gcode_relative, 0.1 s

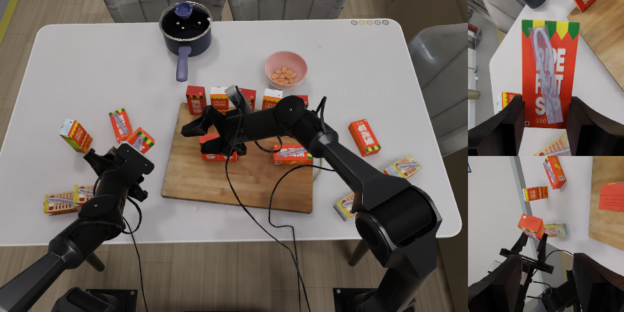R 338 79 216, 4 88 -48, -17 -47 -87, 54. L 315 260 158, 77 15 -62, -40 -63 -66, 41. Camera -9 -1 863, 43 0 -90, -1 -100 0

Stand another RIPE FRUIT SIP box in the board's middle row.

T1 G91 G1 X-4.9 Y6.7 Z2.9 A0.5 B9.3 C-3.1 S54.5
T2 G91 G1 X-8.8 Y-0.9 Z10.1 A7.6 B-2.3 C-6.0 S35.0
